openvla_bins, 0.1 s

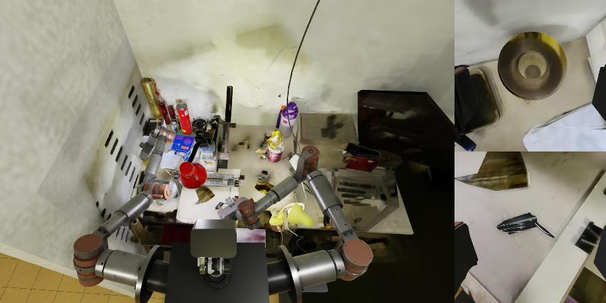R 2 255 1250, -35 -6 94, 85 -45 29, 71. L -472 8 1540, -42 40 82, 33 -77 54, 72. Camera 1373, -2 -57 -82

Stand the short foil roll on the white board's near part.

128 128 128 128 128 128 255 126 130 131 128 128 128 255
